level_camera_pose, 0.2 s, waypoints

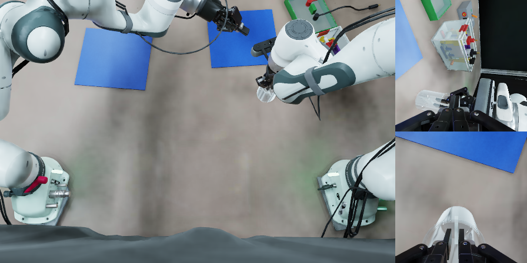R 265 1070 496, 0 100 0, 94 0 35, 13. L 164 945 639, 87 36 -34, 34 -93 -12, 0. Camera 1146, 1 96 29, 100 -1 0
R566768374500600500594500535013 L541736410587536466534407488000

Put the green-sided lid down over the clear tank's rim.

R566760374500600500594500535014
